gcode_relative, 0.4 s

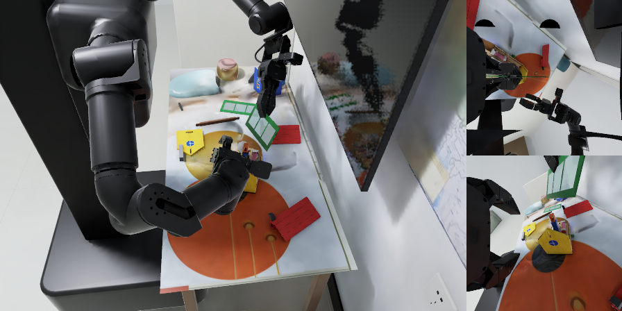R 216 -73 182, -14 74 -66, -34 -66 -67, 104. L 385 32 276, -25 -70 -67, -85 -17 50, 3. Camera 194 -895 1032, 7 70 -71, 100 -9 0

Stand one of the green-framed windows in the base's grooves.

T1 G91 G1 X-17.6 Y45.8 Z-30.1 A3.7 B1.5 C4.0 S103.6
T2 G91 G1 X2.2 Y3.8 Z-21.3 A2.2 B-7.1 C-7.7 S0.0
